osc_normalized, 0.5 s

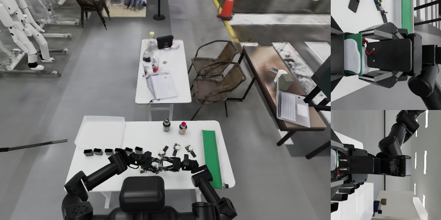R 386 -81 168, 9 100 1, 100 -9 1, 47. L 390 -60 106, -9 -85 -52, -99 10 0, 55. Camera -62 -56 1307, 62 -4 -78, -3 -100 3

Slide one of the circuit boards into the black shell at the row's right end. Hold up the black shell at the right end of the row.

[-0.003, 0.000, -0.045, 0.000, 0.000, 0.000, 0.96, 0.000, 0.000, 0.000, 0.000, 0.000, 0.000, 0.73]
